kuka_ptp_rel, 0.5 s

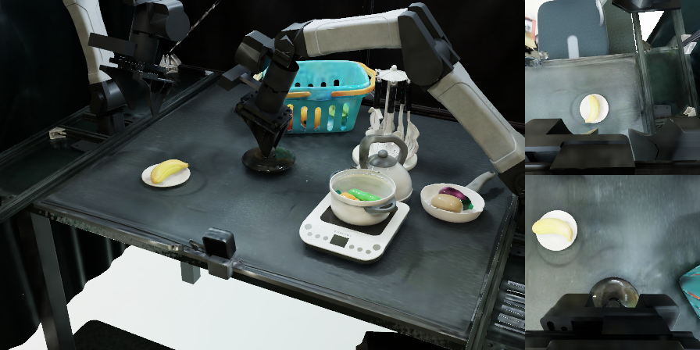R joints -9 138 124 -54 0 1, 10 59 43, 1 39 -92, 100 -3 -1, 23. L joints -10 69 62 -78 25 77, -91 294 137, -42 7 -91, 13 99 2, 58. Camera -1070 -435 656, 79 37 -49, 42 -91 -1

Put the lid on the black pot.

R: PTP_REL {A1 6.35, A2 -6.91, A3 -6.22, A4 -1.89, A5 2.70, A6 5.90}
R: GRIP(0.0)
L: GRIP(57.8)
